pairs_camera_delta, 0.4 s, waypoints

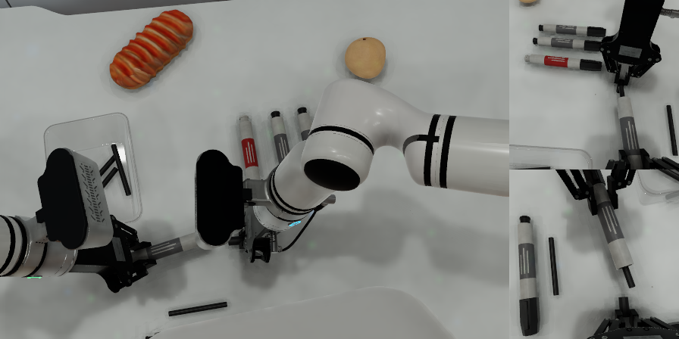R -11 93 780, -26 36 89, -5 -93 36, 12. L -141 109 733, 47 17 87, 32 88 -35, 19. Camera 774, 0 -37 -93

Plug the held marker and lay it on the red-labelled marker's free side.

R: position x=+2 y=-11 z=-23 rotation rx=+0.0 ry=-0.1 rz=+0.0 grip=-12 | L: position x=+0 y=+0 z=+0 rotation rx=+0.0 ry=-0.1 rz=+0.1 grip=-19
